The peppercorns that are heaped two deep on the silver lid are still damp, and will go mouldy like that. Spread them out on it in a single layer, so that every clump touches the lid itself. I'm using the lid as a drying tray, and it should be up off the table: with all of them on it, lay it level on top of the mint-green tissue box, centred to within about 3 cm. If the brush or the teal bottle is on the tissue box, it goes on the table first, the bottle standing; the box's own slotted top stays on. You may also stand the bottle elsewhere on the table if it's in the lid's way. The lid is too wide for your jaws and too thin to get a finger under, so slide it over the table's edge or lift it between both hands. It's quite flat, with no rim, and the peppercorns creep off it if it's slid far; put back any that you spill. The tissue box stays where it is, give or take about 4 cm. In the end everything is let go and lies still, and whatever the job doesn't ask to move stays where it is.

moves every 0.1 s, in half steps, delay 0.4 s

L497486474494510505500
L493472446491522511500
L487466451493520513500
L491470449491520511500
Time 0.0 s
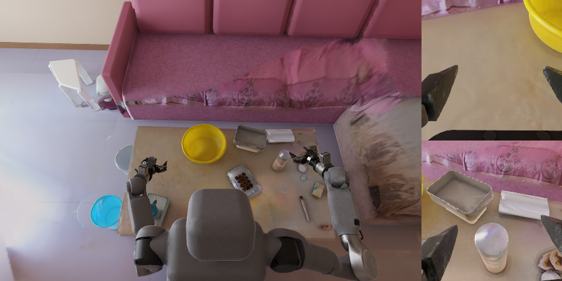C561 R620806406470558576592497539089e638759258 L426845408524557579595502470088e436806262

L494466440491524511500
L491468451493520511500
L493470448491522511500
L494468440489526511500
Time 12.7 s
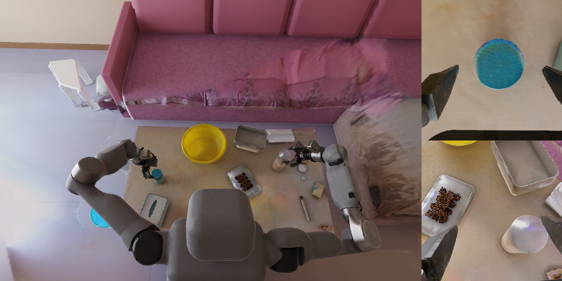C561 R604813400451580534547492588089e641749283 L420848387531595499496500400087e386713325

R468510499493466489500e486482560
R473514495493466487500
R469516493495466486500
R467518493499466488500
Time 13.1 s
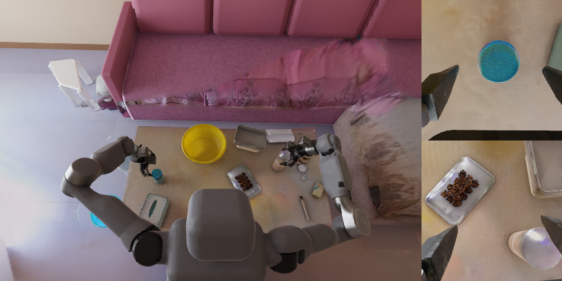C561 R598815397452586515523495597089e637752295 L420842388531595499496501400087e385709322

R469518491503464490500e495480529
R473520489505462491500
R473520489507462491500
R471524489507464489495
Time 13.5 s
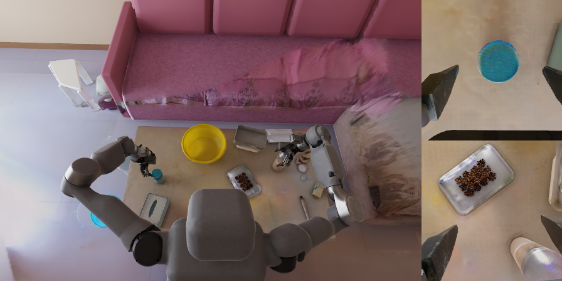C561 R592819396458591500497498600089e634750305 L420842388531595499496501400087e385709322

R467524487505464491495e496478520
R466524485505462491500e496472522
R477524486507462487500
R473526487507462489500
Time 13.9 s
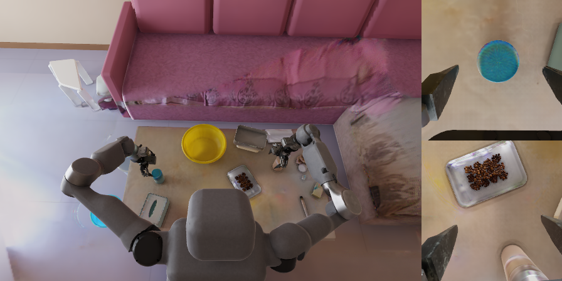C561 R587823394466594494471495595088e632748310 L420842387531595499496501400087e385709322

R465526487505462491500
R467526487505462491500e492480523
R469526487505462491500e494472523
R477526486507462489500
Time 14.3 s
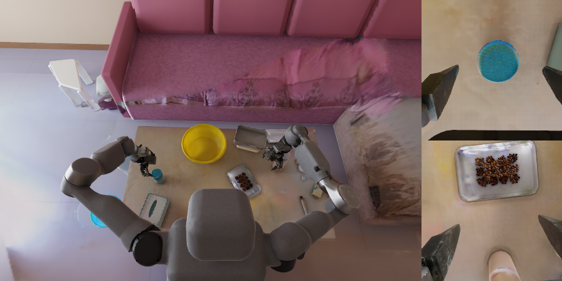C561 R582829391475596490446494584084e631745314 L420842387531595499496501400087e385709322

R475528486507462491500
R472528485505462491500
R472530485505464491500e488486523
R472534483505462493500e488480523
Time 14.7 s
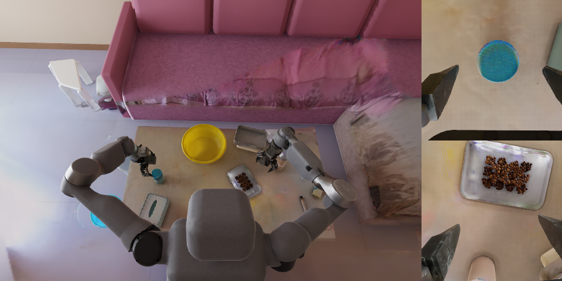C561 R576834389484598489425495566084e629743318 L420842387531595499496501400087e385709322

R481530486505462491500
R479532486504462496495
R475534486502460500495
R480536484502462500500e491496513
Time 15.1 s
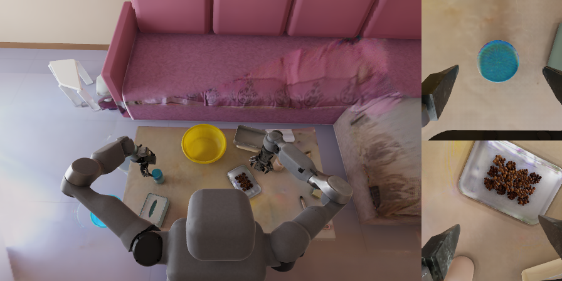C561 R571840386493599491410497543084e626743321 L420842387531595499496501400087e385709322

R480538484502462500500e491492513
R486536485502462500500
R485534487502462500500
R486536485502462500500
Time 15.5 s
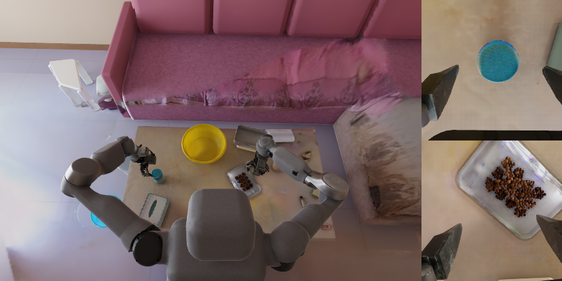C561 R567847385498600494401499516080e624743324 L420842387531595499496501400087e385709322

R497534490504460498500
R503520494502478498500
R503516492502482496500
R494520497504476498500e482482520
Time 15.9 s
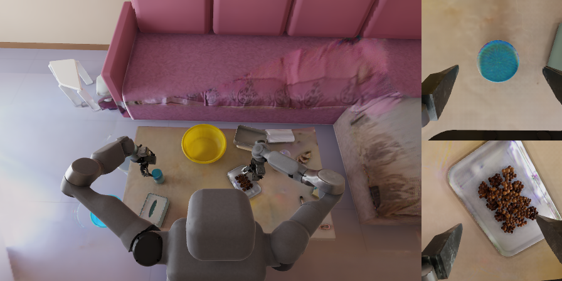C561 R563855382498600496401497488080e622739328 L420842387531595499496501400087e385709322

R489522489500476500500e476478524
R498510496500486500500
R502508500502490500500
R500512500502488500500e480478518
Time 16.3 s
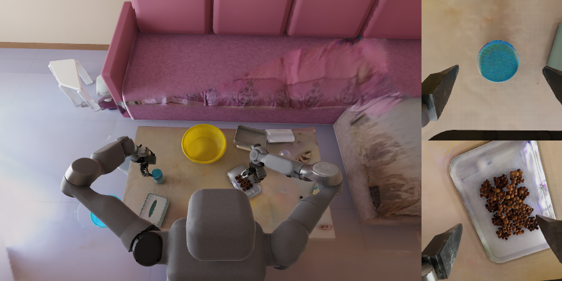C561 R562860382500600498405499470080e618732333 L420842387531595499496501400087e385709322

R495514494500486500500e472472525
R502512500502484496500
R502512502502486498500
R498510498502490500500
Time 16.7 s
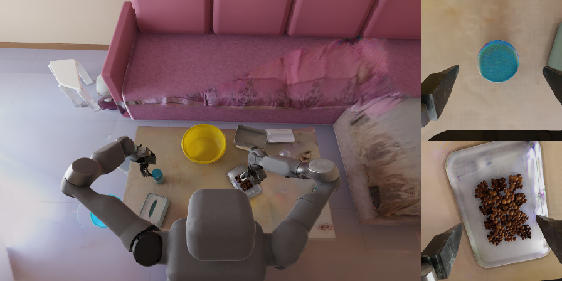C561 R561862380499600499409498459080e615729336 L420842387531595499496501400087e385709322

R500506498e479478516
R500504496e479478516
R504498502
hold
